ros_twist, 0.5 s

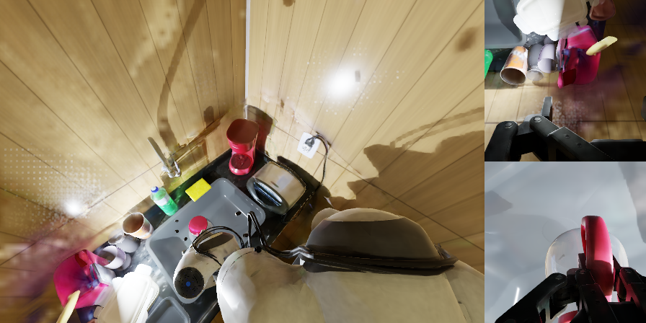R 390 -6 127, 40 -23 -89, 48 88 -1, 22. L 353 336 502, 50 0 -87, 1 100 0, 88. Camera 150 0 921, 43 -43 -79, -71 -70 0

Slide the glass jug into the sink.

right_twist: {linear: {x: -0.002, y: 0.009, z: -0.062}, angular: {x: 0.00, y: 0.00, z: 0.00}}
right_gripper: {position: 0.000}
left_twist: {linear: {x: 0.000, y: 0.000, z: 0.000}, angular: {x: 0.00, y: 0.00, z: 0.00}}
left_gripper: {position: 0.088}
